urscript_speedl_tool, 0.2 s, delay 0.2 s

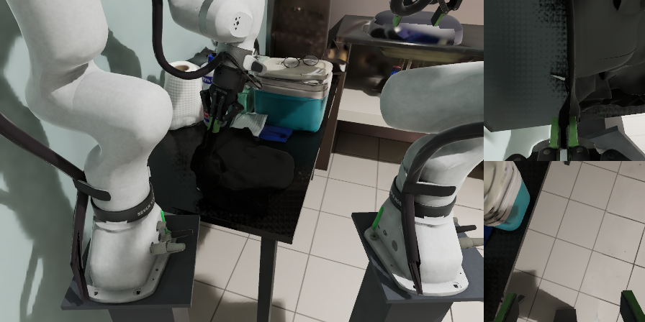R 423 219 885, -1 90 44, 100 0 2, 91. L -73 467 808, -28 94 -22, 81 11 -57, 9. Camera 613, 0 58 81, 100 0 0

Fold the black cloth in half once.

speedl(in_tool([0.000, 0.000, 0.000, 0.00, 0.00, 0.00]), a=5) # right
rq_move(0) # right
speedl(in_tool([0.001, 0.113, -0.043, 0.13, -0.04, -0.18]), a=5) # left
rq_move(255) # left
